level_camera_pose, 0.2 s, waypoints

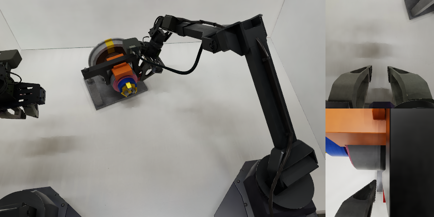R -88 635 581, -46 85 -25, -45 1 89, 29. L -353 509 329, -3 99 15, 99 1 13, 27. Camera 715, -1 83 56, 100 1 0
R478659395454585475455501589029 L412627332497599515599501513027

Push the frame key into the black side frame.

R480659397454586476456501590029 L412627332497599515599501513028
